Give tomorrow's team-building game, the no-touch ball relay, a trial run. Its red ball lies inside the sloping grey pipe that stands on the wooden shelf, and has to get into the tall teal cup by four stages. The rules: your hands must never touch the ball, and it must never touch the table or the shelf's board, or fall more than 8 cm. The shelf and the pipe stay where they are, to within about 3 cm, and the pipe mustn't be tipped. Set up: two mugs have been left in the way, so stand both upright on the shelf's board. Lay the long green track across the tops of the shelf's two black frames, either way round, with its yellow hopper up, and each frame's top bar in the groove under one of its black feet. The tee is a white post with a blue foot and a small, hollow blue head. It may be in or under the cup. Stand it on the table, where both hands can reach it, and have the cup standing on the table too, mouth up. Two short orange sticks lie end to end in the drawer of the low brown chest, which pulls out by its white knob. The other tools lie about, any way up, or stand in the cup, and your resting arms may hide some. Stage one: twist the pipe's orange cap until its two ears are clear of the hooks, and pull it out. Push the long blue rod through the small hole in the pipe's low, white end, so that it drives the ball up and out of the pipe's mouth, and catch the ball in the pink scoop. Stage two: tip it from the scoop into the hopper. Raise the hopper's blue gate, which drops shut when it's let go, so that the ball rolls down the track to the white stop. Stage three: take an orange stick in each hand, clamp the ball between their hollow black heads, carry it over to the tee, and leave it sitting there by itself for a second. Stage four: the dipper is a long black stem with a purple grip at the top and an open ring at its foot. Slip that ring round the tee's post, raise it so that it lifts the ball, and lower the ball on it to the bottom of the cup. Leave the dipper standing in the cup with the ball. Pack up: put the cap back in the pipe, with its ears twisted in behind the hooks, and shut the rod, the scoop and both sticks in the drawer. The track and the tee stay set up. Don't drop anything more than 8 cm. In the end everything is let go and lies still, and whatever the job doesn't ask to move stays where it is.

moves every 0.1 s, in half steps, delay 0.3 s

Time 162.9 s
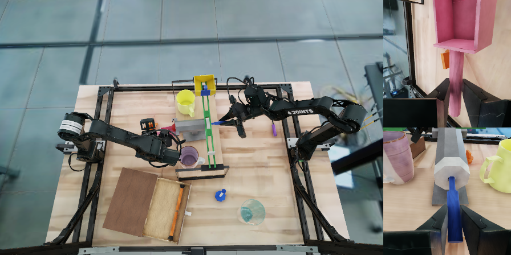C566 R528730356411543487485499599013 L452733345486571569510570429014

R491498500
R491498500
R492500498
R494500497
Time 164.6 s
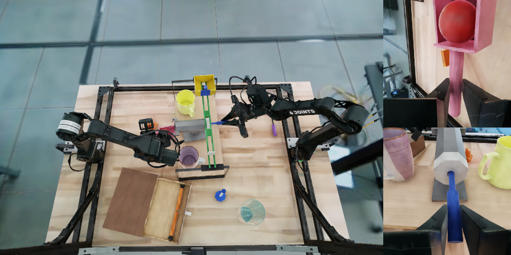C566 R532731357411543487486500599013 L450733345486571569510570429014

R524504502 L495500499
R527504503 L493500500
R525504504 L493502500
R524504502 L493500500
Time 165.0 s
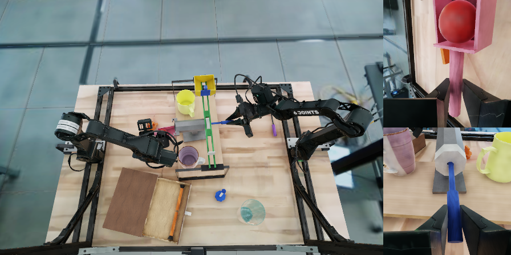C566 R536731358410543487486499599013 L449733345486571569510570429014

R527506503501500497490 L493500500
R524506502 L495500499
R524504502 L493502500
R527504503 L493500500
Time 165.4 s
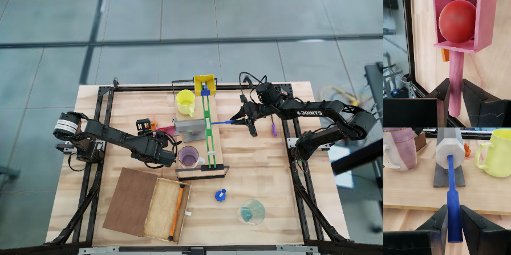C566 R541732358410543487486500599013 L448733345486571569510570429014

R525504504 L493500500
R524506502 L493500500
R526504501 L493500500
R524504502 L493500500
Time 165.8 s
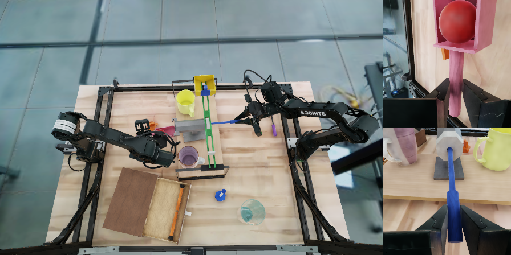C566 R547733359411544487486499599013 L446733345486571569510570429014

R522504501 L495502499
R522504501 L495502499
R520502502 L496500500
R517502502 L496500500
